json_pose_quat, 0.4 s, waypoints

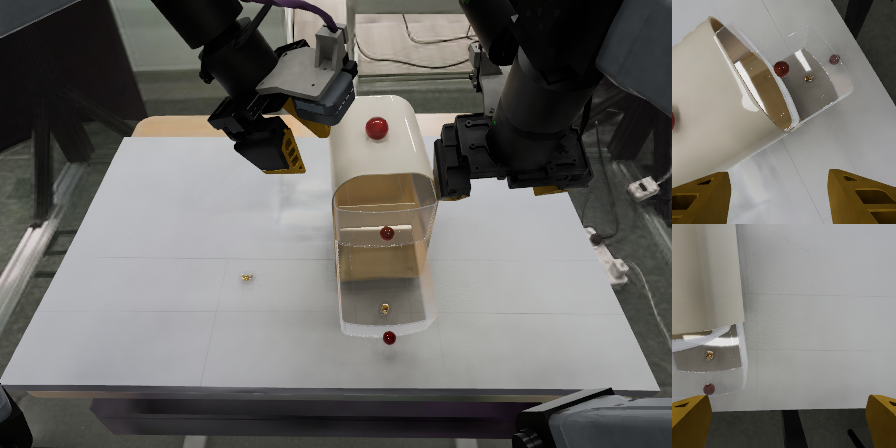R 234 -223 225, 35 -7 -94, 2 -100 8, 75. L 263 -30 254, -6 -51 -86, -87 44 -20, 45. Camera -124 -69 559, 67 2 -74, 1 -100 -1
{"right": {"position": [0.234, -0.223, 0.225], "rotation": [0.036, 0.984, 0.016, 0.176], "gripper": 0.075}, "left": {"position": [0.263, -0.030, 0.254], "rotation": [0.160, 0.482, -0.835, 0.214], "gripper": 0.045}}

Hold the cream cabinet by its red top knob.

{"right": {"position": [0.207, -0.200, 0.186], "rotation": [0.070, 0.972, -0.023, 0.224], "gripper": 0.062}, "left": {"position": [0.299, -0.051, 0.260], "rotation": [0.251, 0.544, -0.763, 0.241], "gripper": 0.052}}
